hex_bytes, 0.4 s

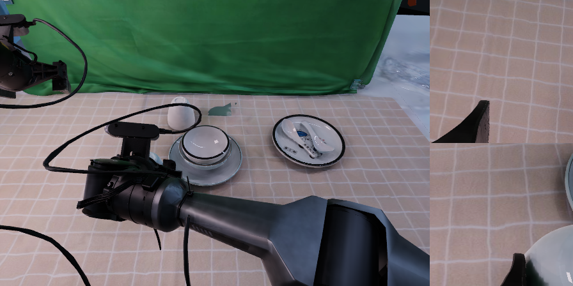R -119 435 327, -1 74 67, 100 4 -3, 66. L -337 325 438, -7 82 56, 99 -2 16, 97. Camera 518, 2 73 68, 100 -3 0

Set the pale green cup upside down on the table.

7367DB8CB7F782A7C5BF7800800801800800800000
